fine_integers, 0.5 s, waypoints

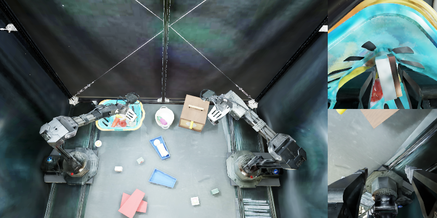R 209 -282 251, -3 -2 -100, 67 -74 0, 61. L 301 192 62, 27 -32 -91, -59 -80 11, 35. Camera -222 7 1252, 43 -1 -90, 1 -100 2
20857,-28191,25134,29248,11189,-565,6118,30138,19189,6180,27305,-8618,5256,3496

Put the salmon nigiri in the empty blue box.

20868,-28187,25129,29247,11189,-566,6180,29374,19216,16698,26999,-7905,5178,2583
